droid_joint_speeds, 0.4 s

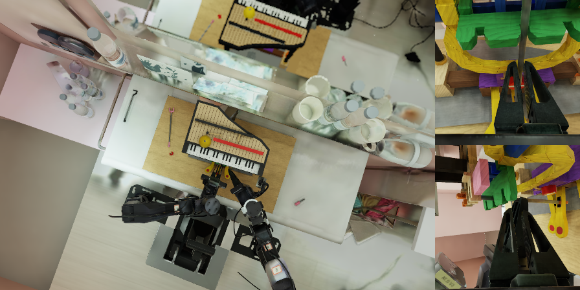R joints 42 90 -65 -6 7 73, 303 -26 232, 60 71 -35, -2 -43 -90, 8. L joints -64 104 -63 -20 61 -17, 318 28 198, 97 -2 -23, -2 -100 0, 5. Camera 329 46 1296, 6 2 -100, 36 -93 0

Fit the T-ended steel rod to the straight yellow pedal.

[0.00, 0.00, 0.00, 0.00, 0.00, 0.00, 0.92, -0.02, 0.01, 0.05, -0.04, 0.01, -0.01, 1.00]
